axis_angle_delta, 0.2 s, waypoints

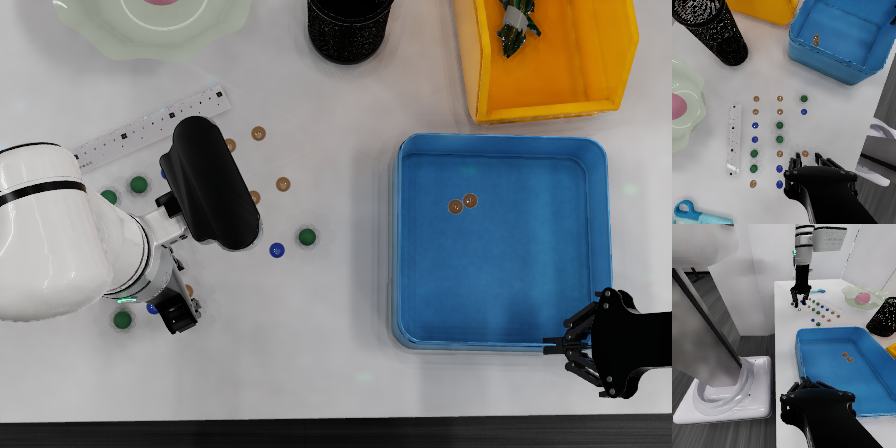R 218 -216 51, 2 67 -74, 100 -3 1, 3. L 273 115 38, 4 -9 -99, -91 -42 0, 27. Camera 149 2 850, 22 -3 -98, -1 -100 3

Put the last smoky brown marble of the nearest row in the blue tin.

right position: 0.0 0.0 0.0; rotation: -0.07 -0.09 0.99 0.1; gripper: 0.0
left position: 0.0 0.0 -0.8; rotation: -0.28 -0.31 0.91 0.1; gripper: 2.7
